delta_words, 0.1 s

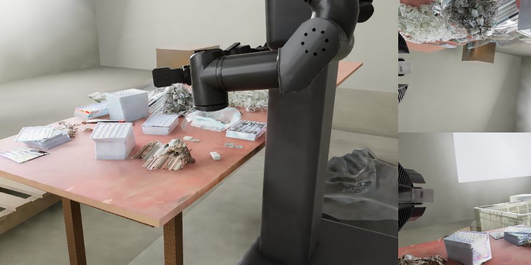R 40 168 1194, -80 5 -59, 10 99 -5, 17. L -2 169 1152, -5 5 100, -10 -99 4, 35. Camera 391, 0 31 95, 100 0 0

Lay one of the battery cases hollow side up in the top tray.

R tipaway 0 close 6 L right 3 away 3 close 1
